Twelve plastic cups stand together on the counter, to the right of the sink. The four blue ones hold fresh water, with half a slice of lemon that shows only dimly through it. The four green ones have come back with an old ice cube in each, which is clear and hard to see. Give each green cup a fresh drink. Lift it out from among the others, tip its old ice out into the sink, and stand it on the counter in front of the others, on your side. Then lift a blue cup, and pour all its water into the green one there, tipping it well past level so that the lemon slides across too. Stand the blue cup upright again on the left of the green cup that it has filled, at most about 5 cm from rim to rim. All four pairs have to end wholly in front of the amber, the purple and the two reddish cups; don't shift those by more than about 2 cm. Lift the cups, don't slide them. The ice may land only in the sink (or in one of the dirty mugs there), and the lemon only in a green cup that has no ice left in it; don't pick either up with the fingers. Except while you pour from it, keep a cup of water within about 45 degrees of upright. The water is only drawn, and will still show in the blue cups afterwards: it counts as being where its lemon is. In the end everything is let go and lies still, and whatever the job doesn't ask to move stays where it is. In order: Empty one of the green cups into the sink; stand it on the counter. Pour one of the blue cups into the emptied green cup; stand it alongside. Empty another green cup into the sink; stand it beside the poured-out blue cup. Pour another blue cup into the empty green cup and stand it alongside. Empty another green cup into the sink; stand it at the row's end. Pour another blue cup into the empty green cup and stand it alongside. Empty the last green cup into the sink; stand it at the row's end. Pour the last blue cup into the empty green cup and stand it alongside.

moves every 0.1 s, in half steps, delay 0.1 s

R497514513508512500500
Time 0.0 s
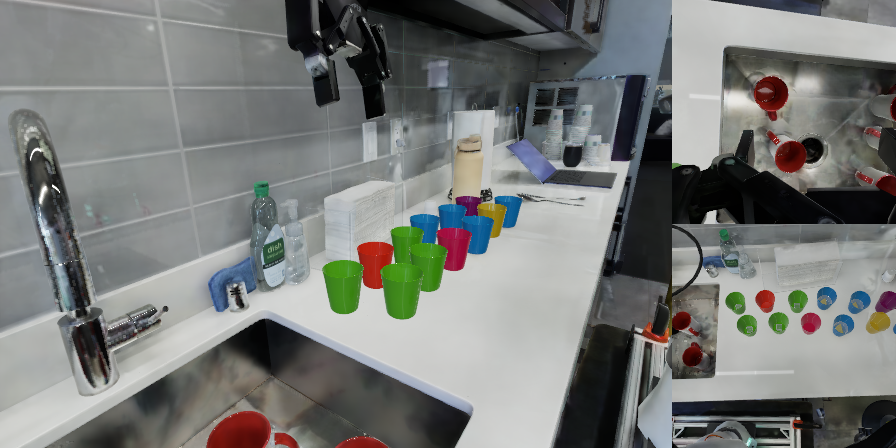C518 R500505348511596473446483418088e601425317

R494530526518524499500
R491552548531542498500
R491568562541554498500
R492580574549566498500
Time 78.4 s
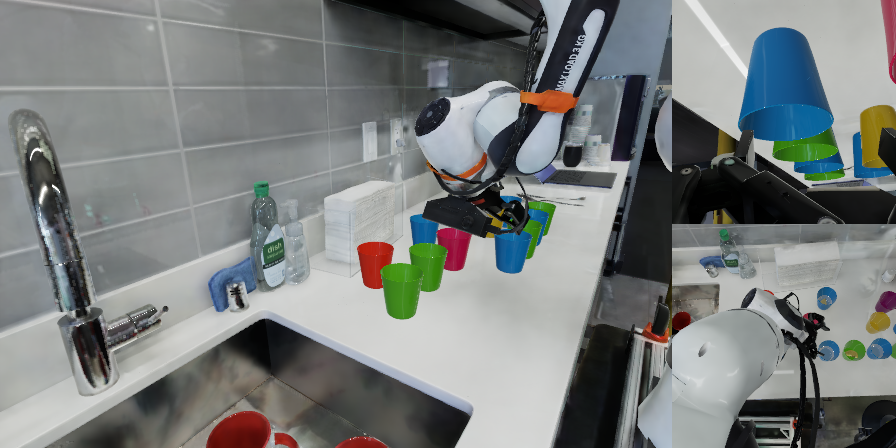C518 R580569444555572543440498580088e584430355

R395462413500418494500
R395472411500414492500
R394478413502418493500
R394482417504424493500
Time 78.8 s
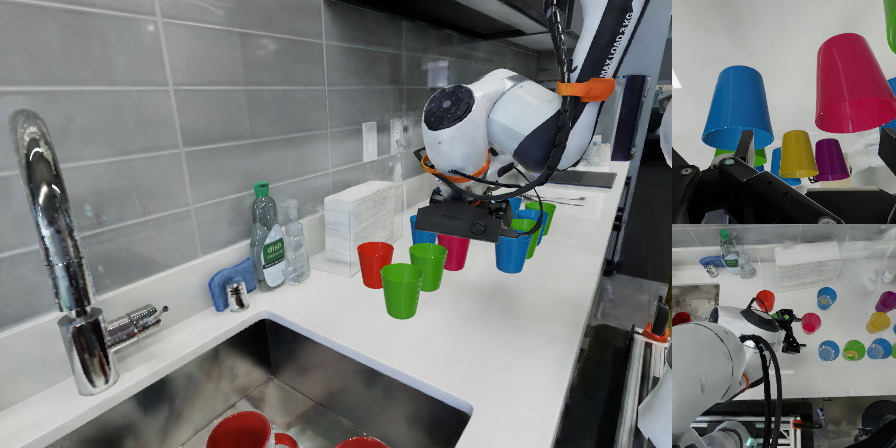C518 R561566434532573561412499548088e583426342

R401486426505434495500
R407490433505442497500
R424492445505454497500
R437492454506462499500
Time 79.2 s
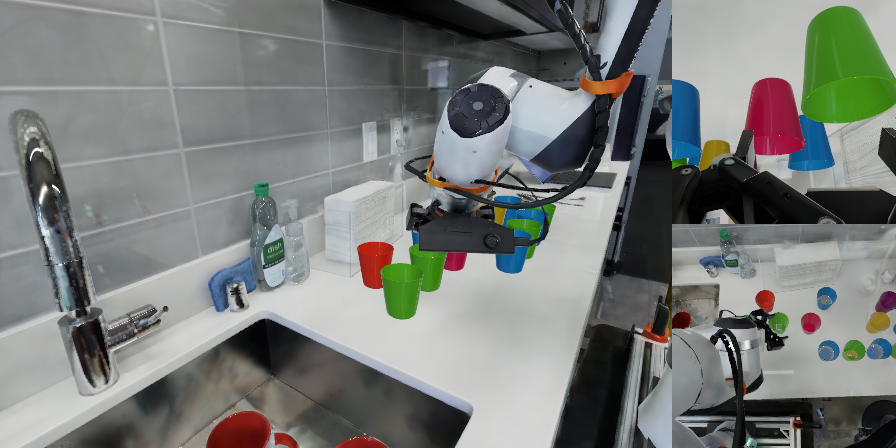C518 R544567424510572568401499515088e581425336

R464490470506478499500
R485488483504488499500
R500488492504496499500
R505488495
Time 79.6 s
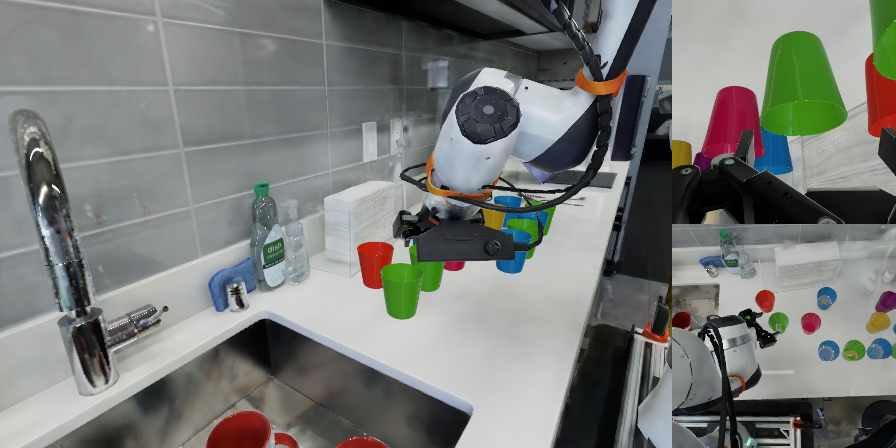C518 R537567420501572569400499502088e581425335

R505488497
R505488497
R507488496
R507488496
R508490498
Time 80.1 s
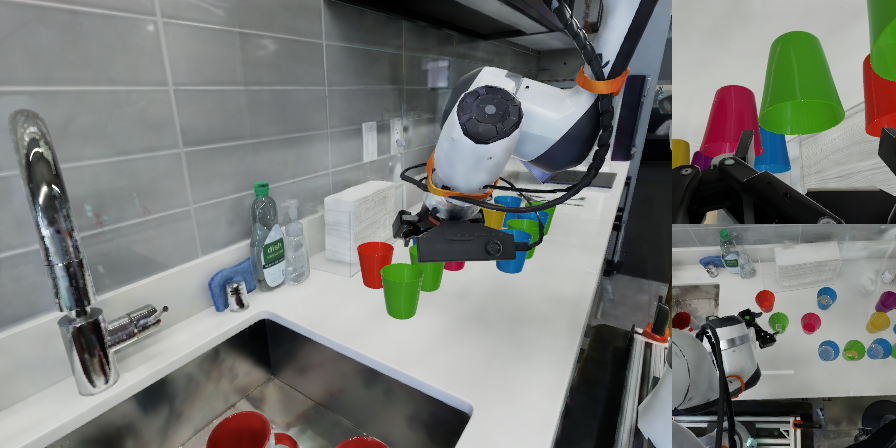C518 R536567419501572570400500502088e581425334

R506494500
R505498503
R503502503
R500504502
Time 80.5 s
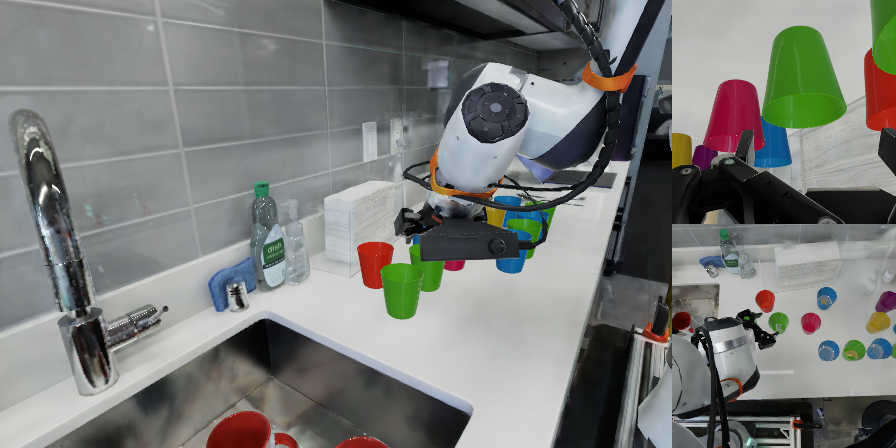C518 R537565419501570571400500502088e581425332

R500504502
R498504500
R498504500
R498504500
R498504500
R498504500
R498504500
R493518506
R488530511
R489546521
